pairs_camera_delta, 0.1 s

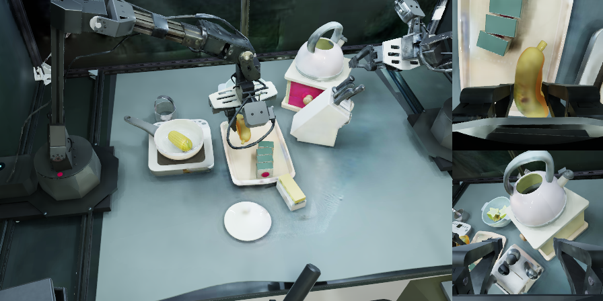R 315 -200 991, -59 -3 80, 80 -8 59, 62. L 39 -60 1033, 1 68 74, -95 23 -20, 30. Camera 786, 0 -68 -73

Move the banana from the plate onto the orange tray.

R: position x=+0 y=+0 z=+0 | L: position x=+0 y=+1 z=+1 rotation rx=+0.0 ry=+0.0 rz=-0.1 grip=-30
